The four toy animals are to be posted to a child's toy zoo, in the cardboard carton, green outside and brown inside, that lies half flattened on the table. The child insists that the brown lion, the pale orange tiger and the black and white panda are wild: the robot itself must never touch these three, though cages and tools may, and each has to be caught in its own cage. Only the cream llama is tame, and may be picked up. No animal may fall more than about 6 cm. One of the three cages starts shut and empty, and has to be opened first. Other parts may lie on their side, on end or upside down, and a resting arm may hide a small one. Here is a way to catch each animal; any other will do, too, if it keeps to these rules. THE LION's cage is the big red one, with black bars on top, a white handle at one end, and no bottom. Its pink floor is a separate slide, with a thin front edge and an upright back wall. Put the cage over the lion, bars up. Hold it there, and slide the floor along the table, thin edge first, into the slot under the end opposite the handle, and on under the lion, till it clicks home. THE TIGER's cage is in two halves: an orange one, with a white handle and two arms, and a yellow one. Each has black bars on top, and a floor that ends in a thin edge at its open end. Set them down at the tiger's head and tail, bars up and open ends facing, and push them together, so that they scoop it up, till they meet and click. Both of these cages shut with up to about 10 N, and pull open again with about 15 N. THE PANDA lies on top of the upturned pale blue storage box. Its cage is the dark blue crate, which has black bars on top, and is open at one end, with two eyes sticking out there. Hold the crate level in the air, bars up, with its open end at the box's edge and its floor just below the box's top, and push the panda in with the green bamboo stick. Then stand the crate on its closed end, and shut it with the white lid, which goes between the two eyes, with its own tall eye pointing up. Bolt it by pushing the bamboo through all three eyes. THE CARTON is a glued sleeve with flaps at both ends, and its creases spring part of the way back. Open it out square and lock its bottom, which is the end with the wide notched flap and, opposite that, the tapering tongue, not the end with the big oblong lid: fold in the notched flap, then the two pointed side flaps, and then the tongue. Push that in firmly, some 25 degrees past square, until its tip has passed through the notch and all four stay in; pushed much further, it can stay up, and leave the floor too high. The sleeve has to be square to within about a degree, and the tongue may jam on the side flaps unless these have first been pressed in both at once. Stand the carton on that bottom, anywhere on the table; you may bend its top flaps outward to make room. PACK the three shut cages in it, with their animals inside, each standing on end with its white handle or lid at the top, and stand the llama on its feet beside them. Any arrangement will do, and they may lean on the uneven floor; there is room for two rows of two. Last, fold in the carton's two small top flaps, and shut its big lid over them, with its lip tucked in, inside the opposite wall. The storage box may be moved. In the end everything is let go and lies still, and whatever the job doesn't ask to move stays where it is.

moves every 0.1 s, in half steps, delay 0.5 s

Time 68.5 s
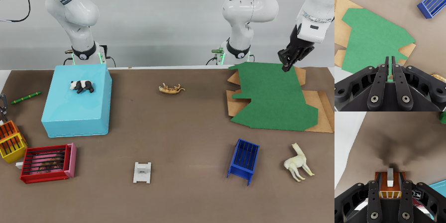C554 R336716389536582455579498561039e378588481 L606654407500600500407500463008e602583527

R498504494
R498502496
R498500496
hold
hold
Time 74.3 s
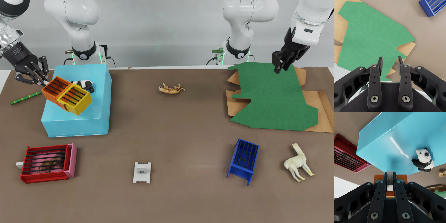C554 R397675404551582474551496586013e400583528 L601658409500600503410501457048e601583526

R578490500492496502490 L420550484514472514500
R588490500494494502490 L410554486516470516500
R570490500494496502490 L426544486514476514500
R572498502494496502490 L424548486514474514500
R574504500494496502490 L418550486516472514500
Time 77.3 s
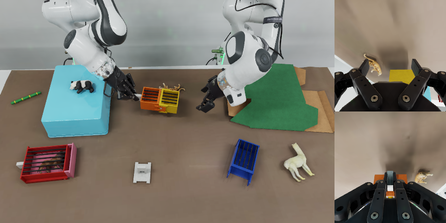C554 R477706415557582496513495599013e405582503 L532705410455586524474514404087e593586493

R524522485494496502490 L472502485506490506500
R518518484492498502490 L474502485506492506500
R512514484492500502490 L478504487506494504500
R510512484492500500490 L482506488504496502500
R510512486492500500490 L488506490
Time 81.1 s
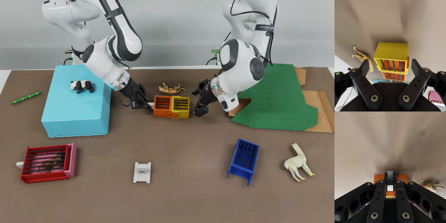C554 R485718414557582495509499600013e410585488 L528708410451583525482518403087e591587489

L500502496
hold
hold
hold
hold
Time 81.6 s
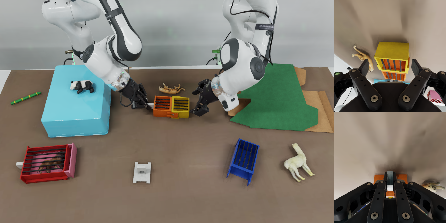C554 R485718414557582495509499600013e410585488 L528708410450583524483518403087e591587489

L494510504
L490518508
L484526510
L482530512
L478534511
L478538509
L474540505492500500500
L474540499488496502500
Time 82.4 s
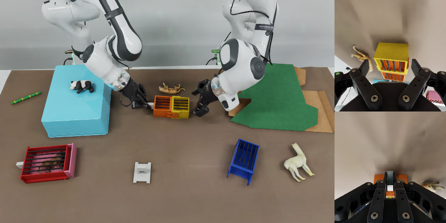C554 R485718414557582495509499600013e410585488 L528709410450583523484518403087e591587489

L476538499484496502500
L480534499484498502500
L482530500482498502500
L482524498480498501500
L482522498480496501500
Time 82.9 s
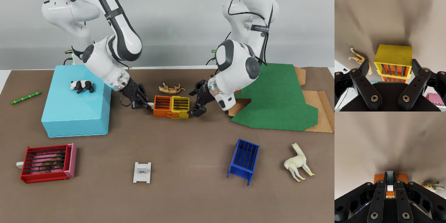C554 R485718414557582495509499600013e410585488 L524714412449584518489515402087e590587489

L486518502482498502500
L488510504488502502500
L492504504492506502500
L494500502494506502500
L492498500496508502500
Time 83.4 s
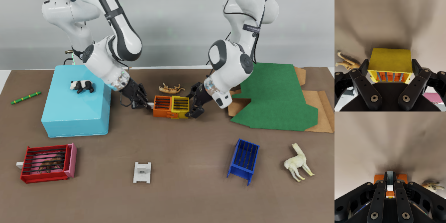C554 R485718414557582496509499600013e410585488 L522719411448585506496504400087e589587490

L492498502496508502500
L492498502498506500500
L494498502
L494498500
hold
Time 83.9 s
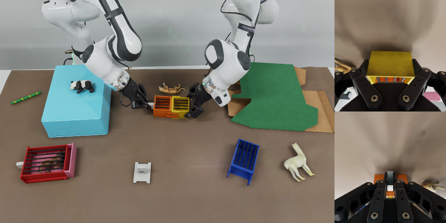C554 R485718414557582496509499600013e410585488 L522720411448585503497501400087e588587490

hold
L500498496
L500498496
L500498496
hold
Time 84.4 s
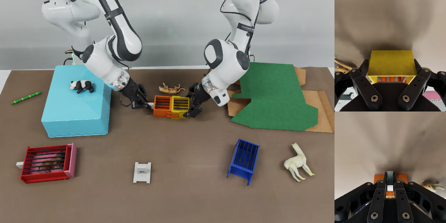C554 R485718414557582496509499600013e410585488 L521720412448585503494500400087e588587490

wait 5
L500502502500500500460
L500502502500500500460
L500502502500500500460
L500502502500500500460
L500502502500500500460
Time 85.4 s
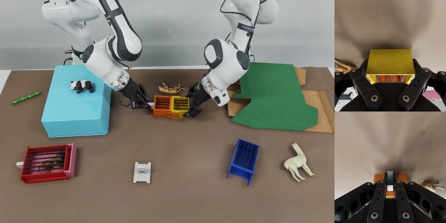C554 R485718414557582496509499600013e410585488 L521720411448585503494500400087e588587490

L500502502500500500460
hold
hold
hold
hold
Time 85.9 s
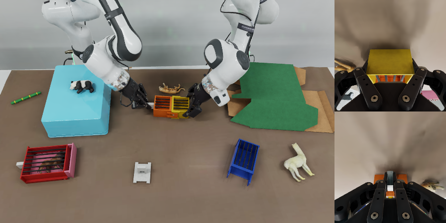C554 R485718414557582496509499600013e410585488 L521720411448585503494500400079e588587490

R494500500 L504502502
R490500502 L510502502
R486500502 L514502502
R480500501 L518502500
R474502501 L522502501
R468502501 L526502499
R458502501 L540502497
R446502499 L554502495
R438502498 L568502492
R430504496 L578502490
R434504498 L578502492
R460502503 L556500501
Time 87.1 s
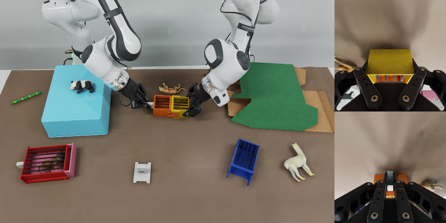C554 R485718415558581497508498600013e409585489 L521720412447585504494501400079e588587490

R482502506 L542500507
R492502504 L536500509
R496502502 L536500507
R496502502 L540500507
R496502502 L542500507
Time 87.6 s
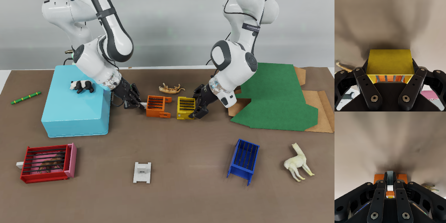C554 R476718414558581495510499600013e408584491 L529720409447585503495500400079e590586491

R496502502 L540500507
R496502502 L532500507
L526500509
L522500509
L520500509
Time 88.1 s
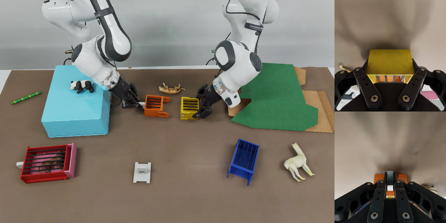C554 R476718415558581495510499600013e407584492 L532720409447585503495500400079e590586491

L520500509
L520500509
L514500506
L506500504
hold
hold
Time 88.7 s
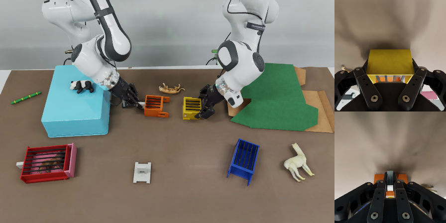C554 R475718415558582495510499600013e407583492 L534720410447585503495500400079e591586492

hold
hold
hold
hold
hold
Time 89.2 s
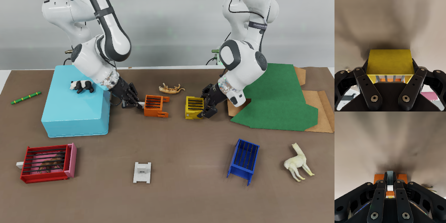C554 R475718415558582496509499600013e407583492 L536720410448585503494500400079e592585493

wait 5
R498462506 L502462506
R496424510 L506424514
R485420534 L515426542502500500490
R477426553 L526438569
R466444571 L536464593500498500490
R470462561 L532482579
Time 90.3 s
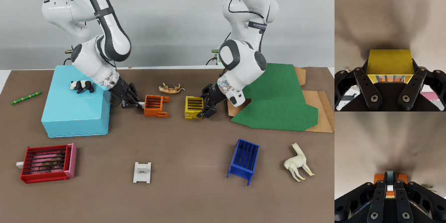C554 R475717415557582496509498600013e406583496 L536719411448585503493500400079e592585496

R474472563498504498490 L530488581500498502490
R480476568498506498490 L524490581
R482480576498506496490 L524490589500500504490
R490478560498506494490 L514488570498500506490
R494486564496506492490 L503494552498500508490
